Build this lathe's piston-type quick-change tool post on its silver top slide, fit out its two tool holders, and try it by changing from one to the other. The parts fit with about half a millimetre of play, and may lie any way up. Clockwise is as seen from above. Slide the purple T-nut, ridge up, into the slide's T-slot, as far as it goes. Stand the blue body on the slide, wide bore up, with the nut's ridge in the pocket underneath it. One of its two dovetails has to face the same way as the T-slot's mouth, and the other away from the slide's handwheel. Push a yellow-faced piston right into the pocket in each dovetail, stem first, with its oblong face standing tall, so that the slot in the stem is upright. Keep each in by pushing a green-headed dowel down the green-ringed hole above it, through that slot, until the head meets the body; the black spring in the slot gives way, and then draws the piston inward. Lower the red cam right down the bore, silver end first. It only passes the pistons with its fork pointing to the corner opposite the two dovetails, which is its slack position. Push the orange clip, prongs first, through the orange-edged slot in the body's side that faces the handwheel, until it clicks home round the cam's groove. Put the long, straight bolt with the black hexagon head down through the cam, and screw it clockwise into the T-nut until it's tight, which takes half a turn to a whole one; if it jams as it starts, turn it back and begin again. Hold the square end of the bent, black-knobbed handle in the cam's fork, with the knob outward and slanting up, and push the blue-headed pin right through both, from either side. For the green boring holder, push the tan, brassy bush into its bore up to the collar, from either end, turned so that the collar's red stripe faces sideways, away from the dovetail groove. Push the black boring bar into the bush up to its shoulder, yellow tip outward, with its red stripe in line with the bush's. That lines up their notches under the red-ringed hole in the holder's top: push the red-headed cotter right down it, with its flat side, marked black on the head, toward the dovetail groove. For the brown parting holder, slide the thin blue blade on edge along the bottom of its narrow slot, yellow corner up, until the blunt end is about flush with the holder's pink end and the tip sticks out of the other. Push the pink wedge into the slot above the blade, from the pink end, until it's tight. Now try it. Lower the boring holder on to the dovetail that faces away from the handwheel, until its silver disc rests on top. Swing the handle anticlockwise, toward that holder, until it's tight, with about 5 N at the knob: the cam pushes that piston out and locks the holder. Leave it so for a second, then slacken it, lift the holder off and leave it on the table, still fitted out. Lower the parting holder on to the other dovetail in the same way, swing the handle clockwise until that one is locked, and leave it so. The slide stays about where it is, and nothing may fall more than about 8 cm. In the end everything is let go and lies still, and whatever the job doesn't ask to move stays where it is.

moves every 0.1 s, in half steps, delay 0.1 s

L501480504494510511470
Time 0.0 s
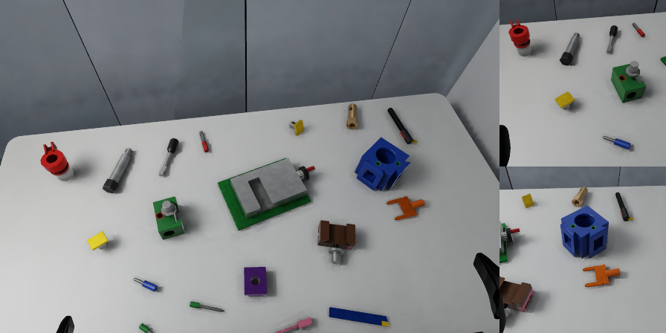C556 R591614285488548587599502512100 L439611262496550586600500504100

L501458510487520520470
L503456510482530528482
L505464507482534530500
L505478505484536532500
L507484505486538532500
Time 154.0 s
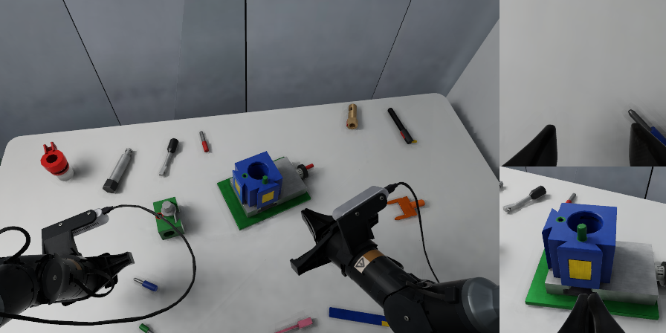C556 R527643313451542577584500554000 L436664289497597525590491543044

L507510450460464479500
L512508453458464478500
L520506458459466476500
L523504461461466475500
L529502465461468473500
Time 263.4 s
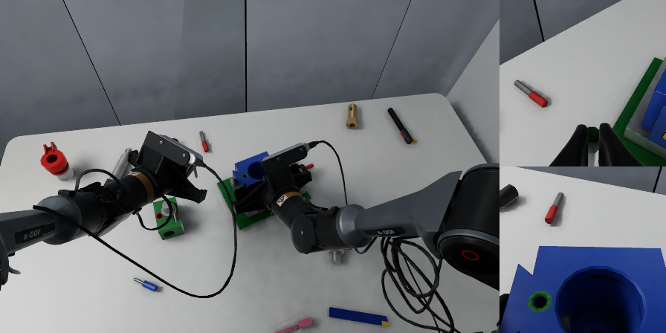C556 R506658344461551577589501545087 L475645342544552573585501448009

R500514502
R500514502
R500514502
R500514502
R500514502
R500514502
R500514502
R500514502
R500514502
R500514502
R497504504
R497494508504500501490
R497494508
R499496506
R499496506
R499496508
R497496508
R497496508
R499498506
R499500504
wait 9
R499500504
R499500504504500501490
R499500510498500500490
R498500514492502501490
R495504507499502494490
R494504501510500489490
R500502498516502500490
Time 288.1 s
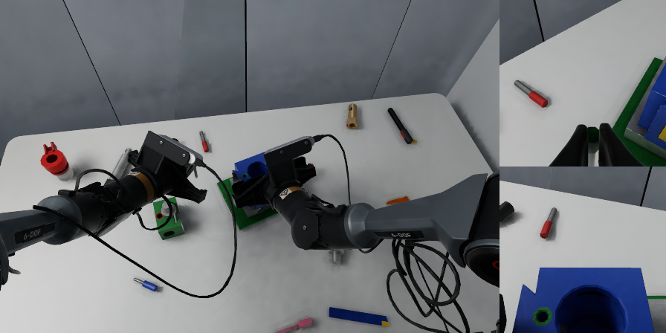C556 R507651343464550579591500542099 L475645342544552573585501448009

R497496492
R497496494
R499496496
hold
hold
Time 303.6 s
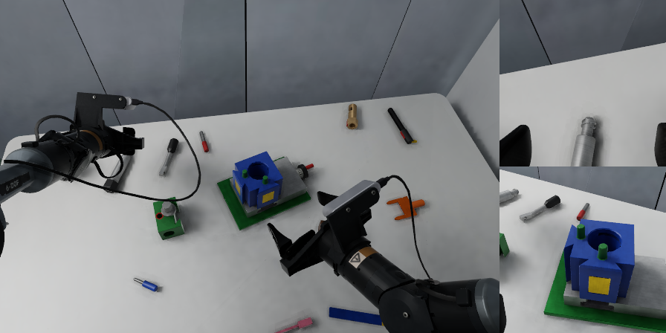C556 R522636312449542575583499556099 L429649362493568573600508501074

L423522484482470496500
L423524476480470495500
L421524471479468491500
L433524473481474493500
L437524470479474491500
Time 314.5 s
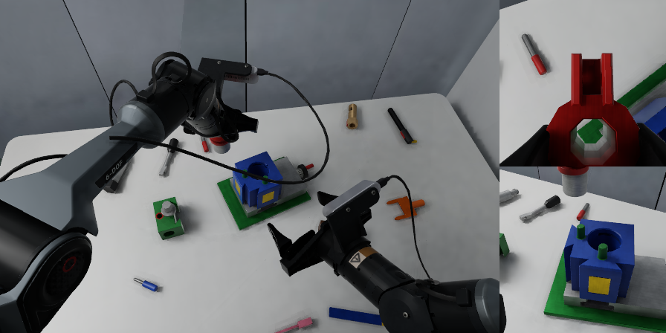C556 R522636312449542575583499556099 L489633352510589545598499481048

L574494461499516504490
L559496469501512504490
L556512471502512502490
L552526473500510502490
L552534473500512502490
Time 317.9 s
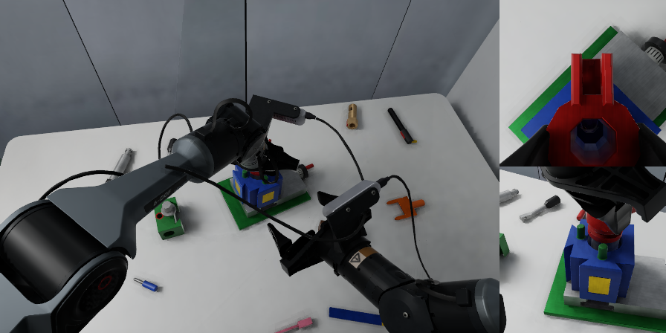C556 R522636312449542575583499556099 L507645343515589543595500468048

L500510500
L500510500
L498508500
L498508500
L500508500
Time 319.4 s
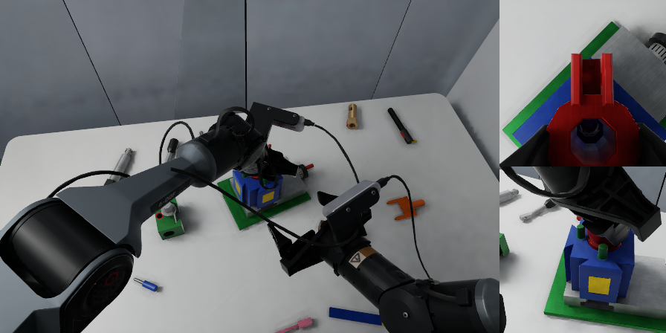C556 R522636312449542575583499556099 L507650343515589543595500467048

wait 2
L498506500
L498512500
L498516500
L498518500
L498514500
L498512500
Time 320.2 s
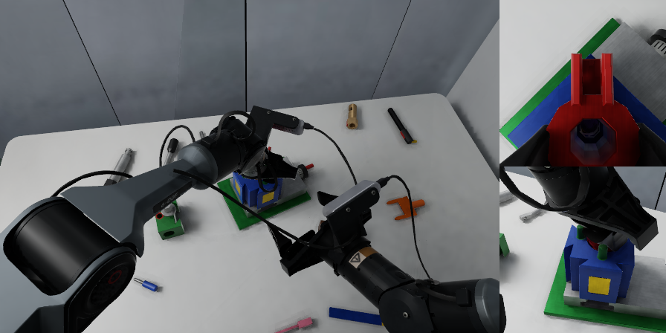C556 R522636312449542575583499556099 L508652343515589543595500467048

L498510500
L498508500
L496508499
L496508497
L496510497498500502490
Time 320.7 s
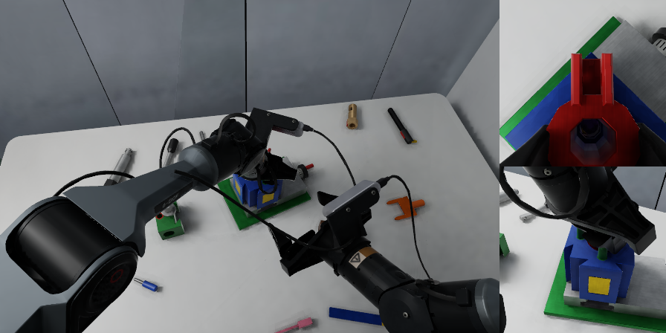C556 R522636312449542575583499556099 L507653343515589543594500467048

L495512495
L497512496
L496510497
L496510497
L496510497
L496510497
L496510497
L496510497
L496510497
L496508497
L496508497
L496508497
L496508497
L498506498
L498506498
L499506496
L498506498
L498506498
L498506498
L498504498
L498504498
L498504498
L498504498
L498504498
L498504498
L498504498
L498504498
L498504498498500502514
L498504498498500502512
L499492496500500502510
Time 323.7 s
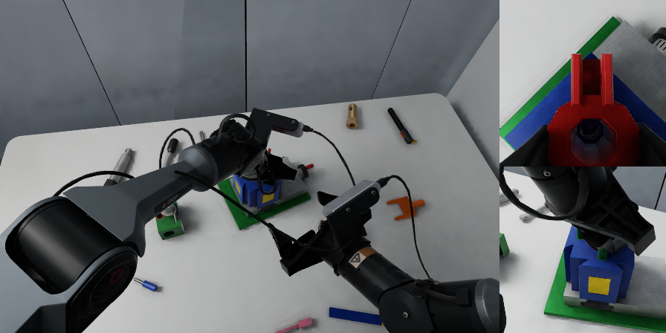C556 R522636312449542575583499556099 L507653343515589543594501467053

L500474498
L500454498
L501432496
L502434498
L508438503504500497500
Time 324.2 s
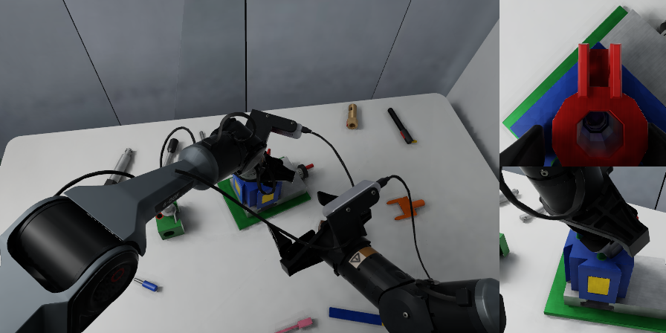C556 R522636312449542575583499556099 L506653341512591541595502468059

L509444509507500495500
L509446511509500493500
L509446511509502493500
L509448511509502493500
L509456511509500493500
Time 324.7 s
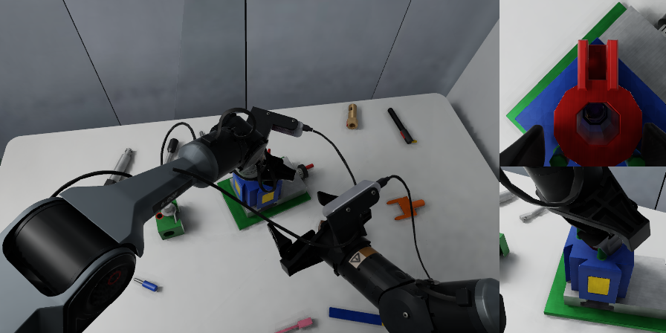C556 R522636312449542575583499556099 L506650341511591540594503467059

L507474509505500495500
L503490504
hold
hold
hold
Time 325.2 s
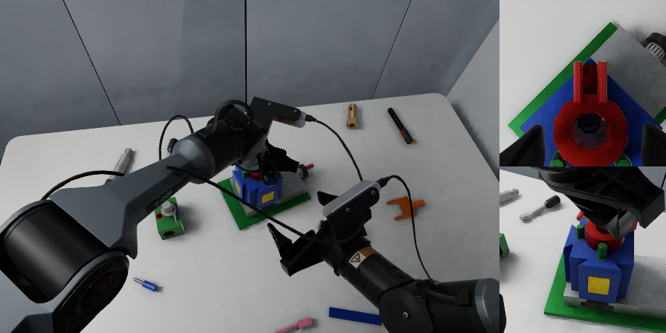C556 R522636312449542575583499556099 L507646342514589542594501467059

hold
R507504511501492490460 L494478481506498499500
R511508522503488480460 L491456460512498498500
R513510524503484474460 L488444452517496496500
R522506517504480472478 L491440446519500492500
R531500512504476472491 L490444442519500490500
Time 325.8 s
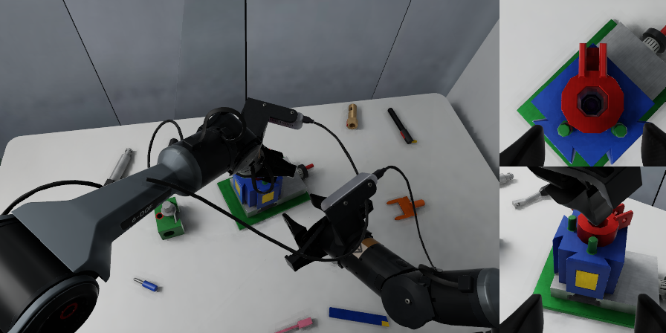C556 R525638315450547573579491560050 L505639336514587547595501469059

R535498509505476474500 L489450444519500492500
R542502502506476473500 L488454442519502490500
R547504498506476471500 L484456437520504488500
R545504496506478471500 L484460437518504488500
R551508495506476467500 L493474459511504491500
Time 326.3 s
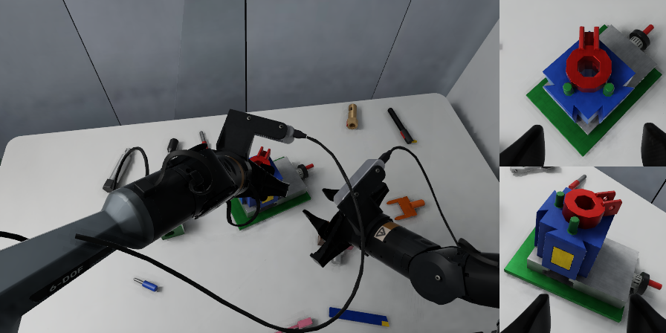C556 R533639317449554567567476570045 L501628324519580557595499469059

R559510494507474463500 L500488482506502497500
R563514496506472458500 L505498495
R563518498506472456500 L504504497
R560524506504472454500 L504504497
R559526512502474454500 L504504499
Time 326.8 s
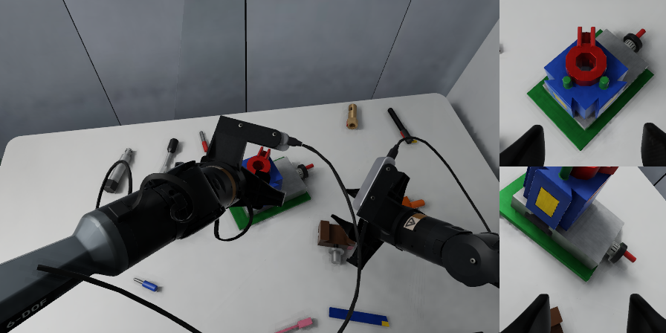C556 R545642317454564561547459578045 L500626320521577560595498468059

R560526522500476454500 L504502499
R559524530498478453500 L504502501
R562532536494478453500
R567538541492480455500
R548528531494486469500
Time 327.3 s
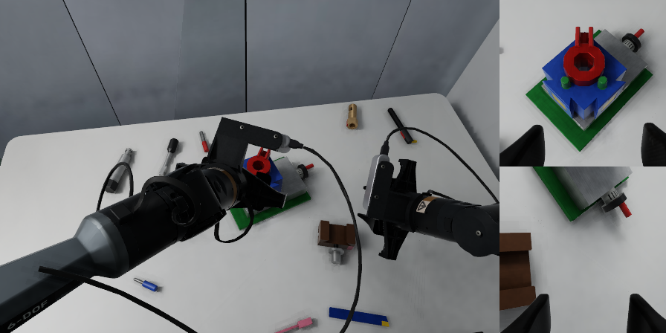C556 R558648322468577555520449584045 L500626320522577561595499468059

R548528531492488471500
R554530533490488468500
R550530533490488472500
R557532530488488472500
R563536530486488472500
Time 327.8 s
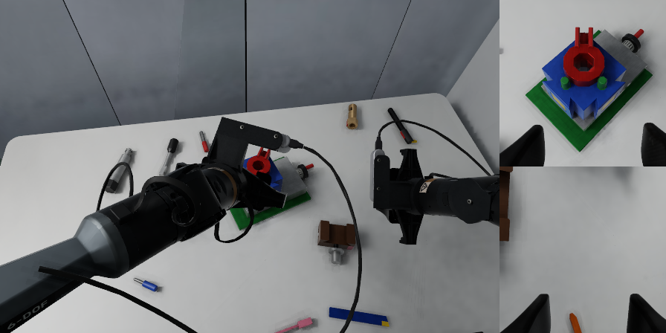C556 R569654329481586548503452588045 L500626320522576561595498468059

R563536528486488472500
R570536523484486472500
R574536518481486473500
R575534514481486473500
R554522507486490482500
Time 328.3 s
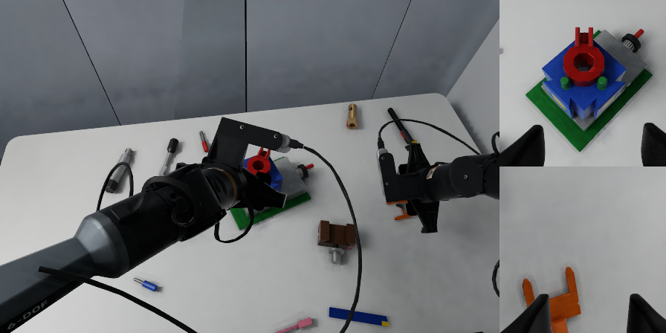C556 R582662334493592538488462592045 L500626320522576561595499468059

R547516498488492484500
R545512494487494488500
R545510494487494488500
R539508493489494489500
R533506494491494491500
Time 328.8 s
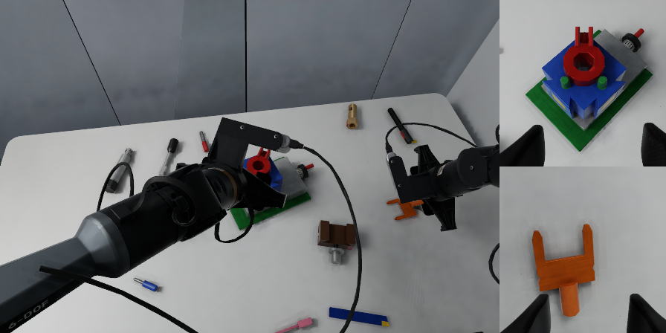C556 R591665335500595531481470593045 L500626320522577560595499468059

R527506494491496493500
R525506495493496493500
R523504495493496493500
R525504495493496493500
R523504495493496493500
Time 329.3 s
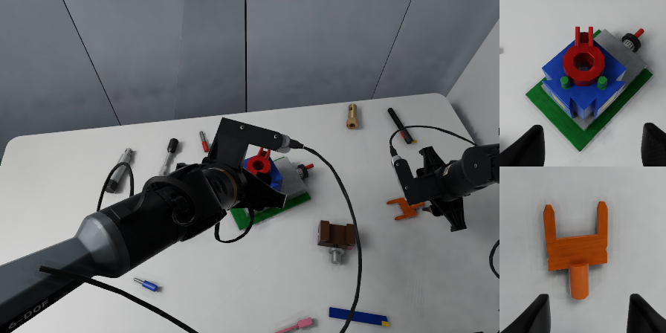C556 R595666334503596528477473594045 L500626320522577560595499468059

R517502494495498495500
R511502495
R508500497
R506500497
R506500497
R506500497
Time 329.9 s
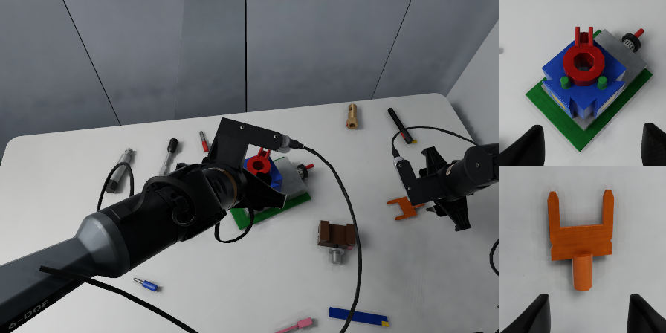C556 R597666334505596527476475594045 L500626320522577560595499468059

R504500497
hold
hold
hold
hold
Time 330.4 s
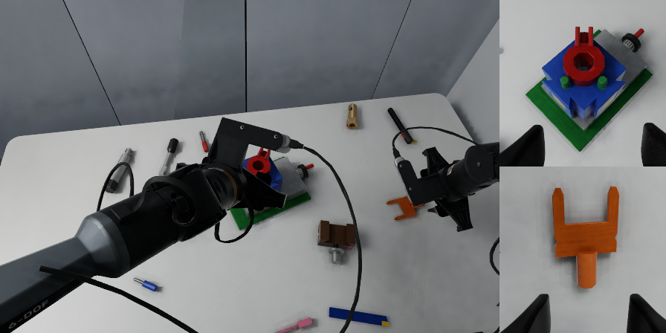C556 R598666334505596526475476594045 L500626320522577560595499468059

R503520506500500500490
R505536509498500500490
R505544511498500500494
R502536516
R502528518506500501490
R502522518506502501490
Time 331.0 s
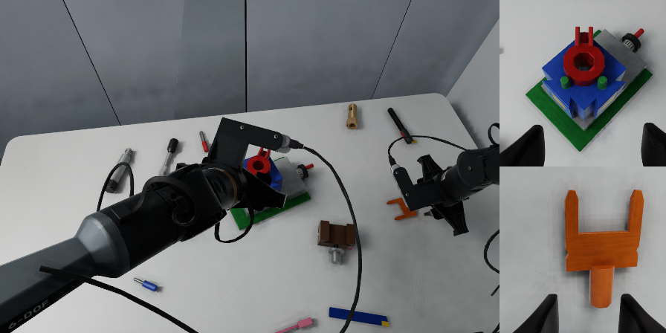C556 R599674333506597522474481595033 L500626320522577560595499468059

R500518516506502501495
R498514514506502503500
R498512514506502503500
R498514514506502503500
R498510512
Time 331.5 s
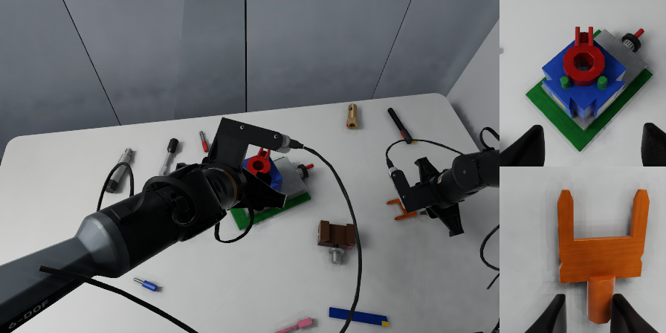C556 R599678335506597522474480594026 L500626320522577560595499468059

R498506512
R499504510
R499502510
R499500510
R499498510506502501474
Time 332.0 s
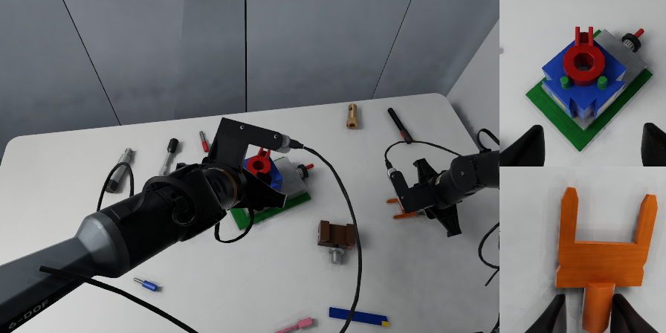C556 R599679335505597522474480594026 L500626320522577560595499468059

R497498510504502501474
R497498508504502501486
R497498506504502501486
R497498504504500501486
hold
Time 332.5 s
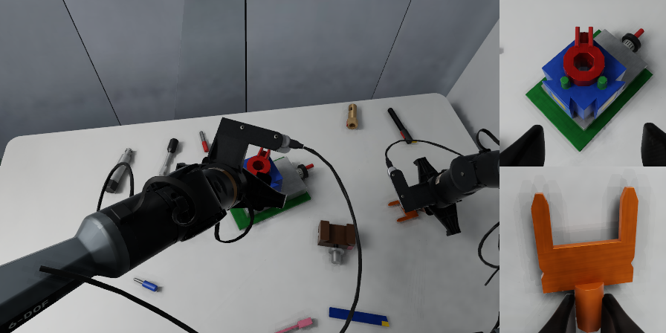C556 R599679337506597524475478594015 L500626320522577560595499468059

hold
R499502496
R499502496
hold
hold
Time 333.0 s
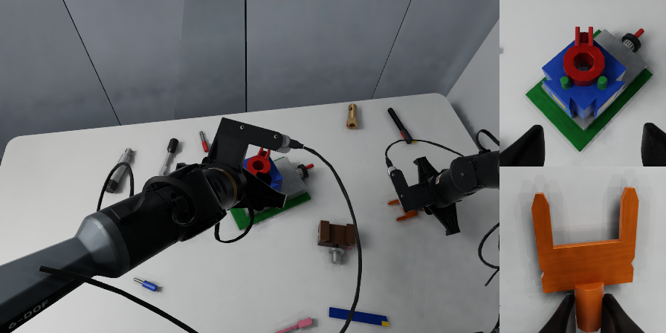C556 R599679337506597525475477594015 L500626320522577560595499468059

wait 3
R500490500
R500482502
R500460500
R498444498
R498454500
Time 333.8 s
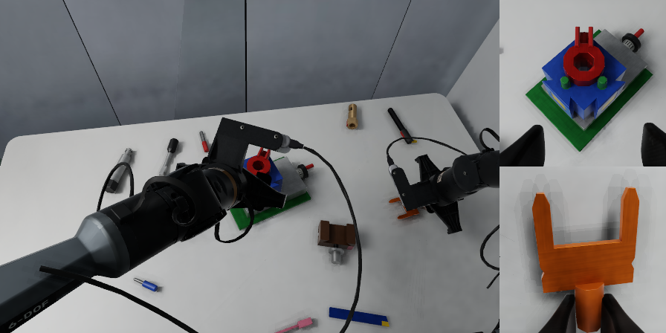C556 R599676337506596526474476594015 L500626320522577560595499468059

R498472502
R498488500
R498492502
R498492502
R497492504
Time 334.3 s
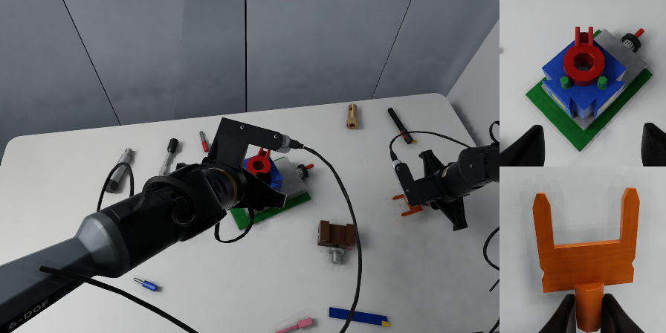C556 R600672337506597525474477594015 L500626320522577560595499468059

R497494504
R498496502
hold
hold
hold
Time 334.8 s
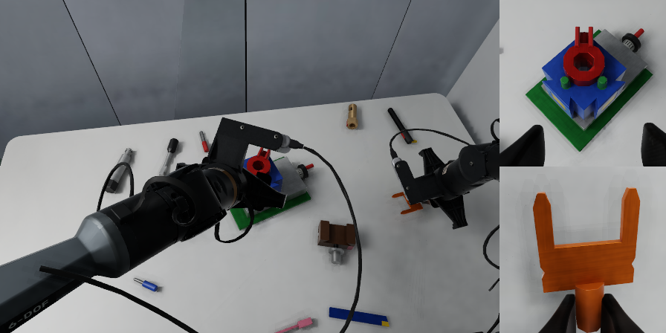C556 R599671337506597525475477594015 L500626320522577560595499468059

hold
R479494519498498500490 L494504503506508499460
R457488539498496502490 L485510508514516498460
R445488547498496502490 L482510512519520496460
R438492544496496501490 L473500505523522495475
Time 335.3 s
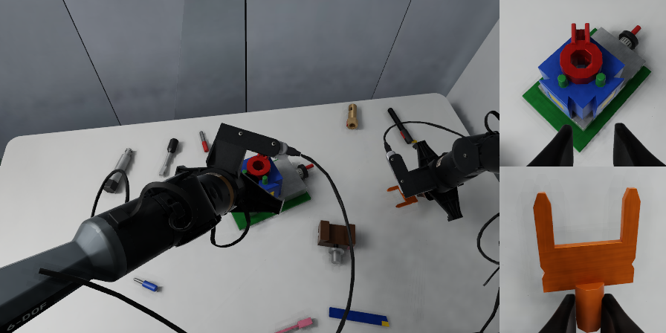C556 R595669342505596526472476593015 L500628320525575561593499463018

R432494537494498501490 L469494490523524493491
R435496534492498501490 L468492482523524495500
R431494531492498501490 L481498487523524495500
R430494529494498501490 L493504495521526493500
R430496525494498501490 L502506500519524492500
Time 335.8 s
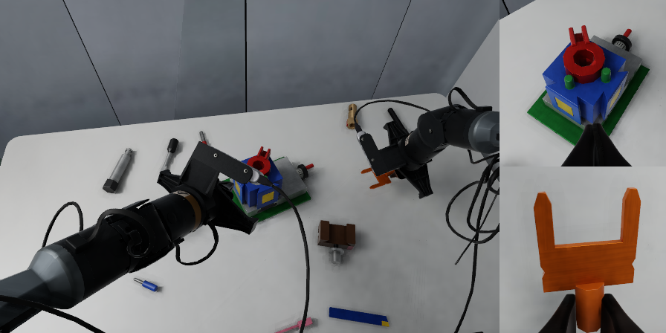C556 R581665351503597525468477592015 L494630318538566565585502448000

R427496521494500501490 L516514518517524490500
R423496518494500501490 L530524534515526490500
R425496514494500501490 L533532543513526490500
R424494510494498501490 L534540549510522487500
R422494508494498501490 L535540557512522487500
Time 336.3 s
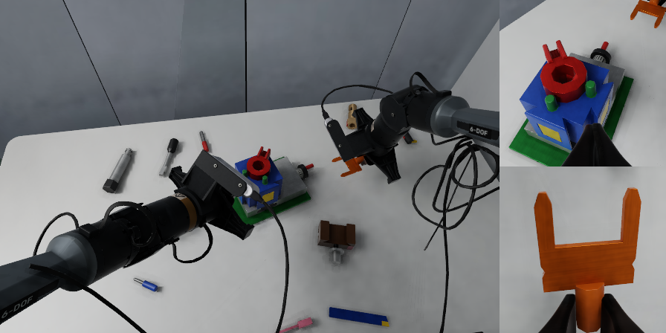C556 R565662356502597524465478591015 L498637322553557562575502434000

R425496504494498501490 L533538559514520488500
R421496500494500501490 L523538552514520484500
R422496496494500499490 L516538545515520482500
R426498494494500499490 L511534538515518480500
R452502496 L506518527512512485500
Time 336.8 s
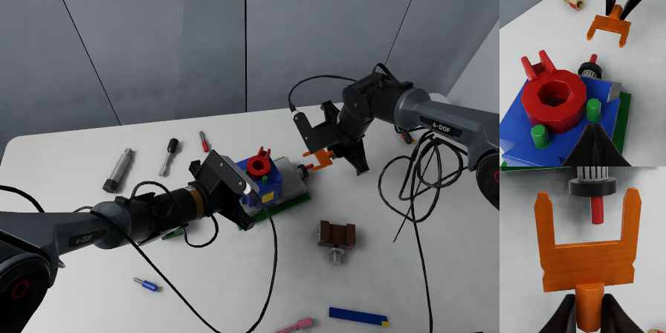C556 R548659358500598522462480590015 L504648332567548556565498424000

R462504495 L502502516509506491500
R467504494496502499490 L501492510506502497500
R465504491 L499490508
R469504492496500499490 L497492508
R475506493 L497492508
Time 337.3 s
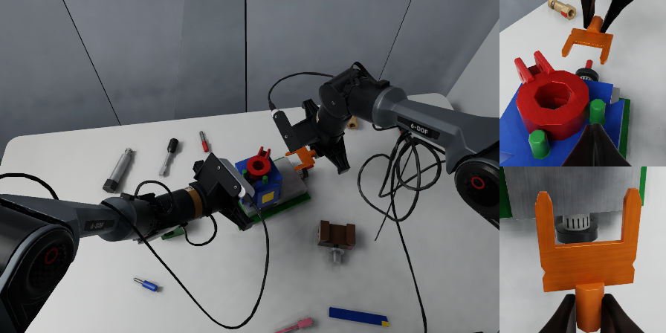C556 R539657357500598521461480590015 L505650333572543555562498421000

R480508495 L497492508
R482508496 L499494506
R482508496
R484508496
R490508497
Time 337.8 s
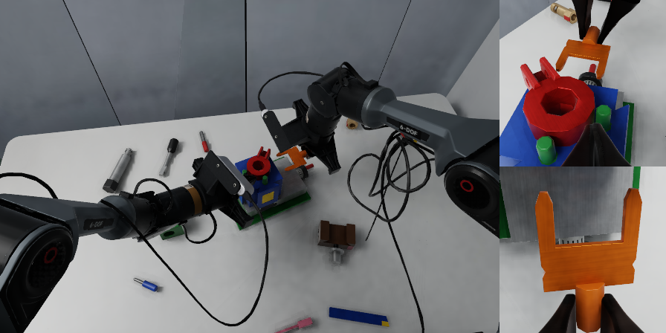C556 R535657356499598520460481590015 L505650334572542556562499421000

R494510497
R496510497
R498510498
R498512498
R500512500
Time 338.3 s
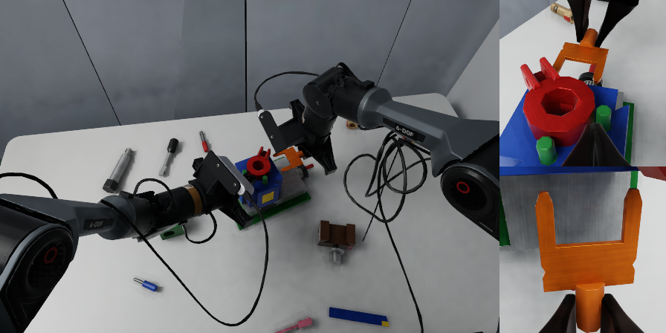C556 R533656356499598520461481590015 L505650334572542556562499421000

R502512500
R502510500
R502510500
R502508500
R502506500
hold
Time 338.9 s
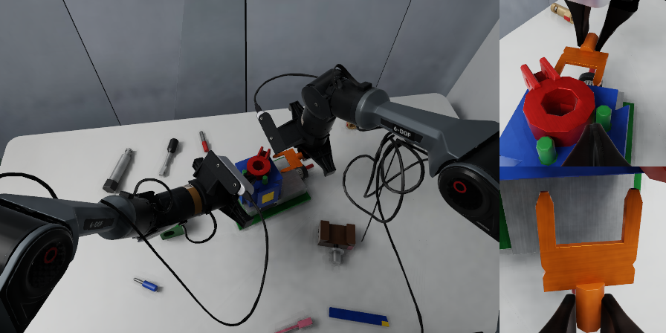C556 R533658356500598519461482590015 L505650334572542556562499421000

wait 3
L498504500
L498508500
L500512500
L500518498
L500520498
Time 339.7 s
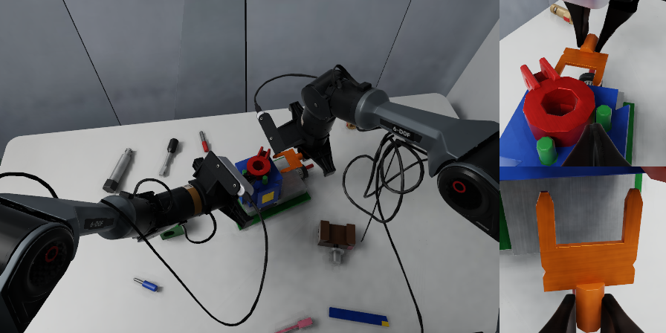C556 R533658356500598519462482591015 L505650334572542555561500421000

L498518500
L498516500
L498514500
L496518499496498501500
L494522497496496503500
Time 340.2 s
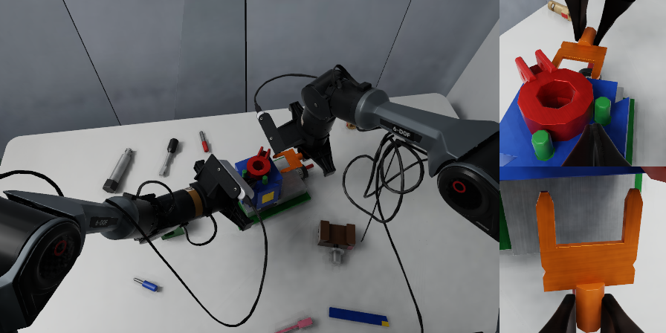C556 R533658356500598519462482591015 L505652334572542555561500420000

L493524495494496503500
L491526495493496505500
L491530493491498505500
L491534491491498507500
L491530491491496505500
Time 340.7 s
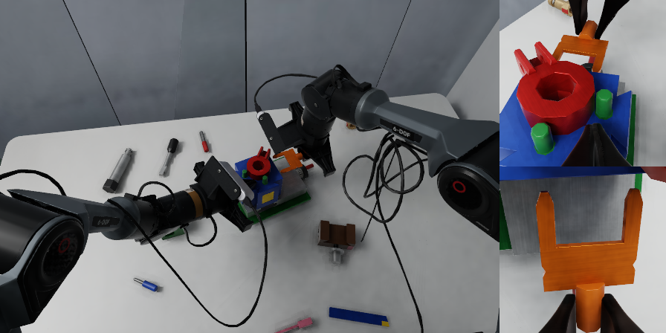C556 R533658356500598519462482591015 L505654334572543555561500421000

L491524491493498505500
L491524493491498505500
L491524491491498505500
L491524493493498505500
L491524493491496505500
L491524493493498505500
L493524493493498505500
L493522493493498505500
L493520493493498505500
L495518493494498503500
L495516495496498503500
L495514495
L497514496
L497514496
L496512497
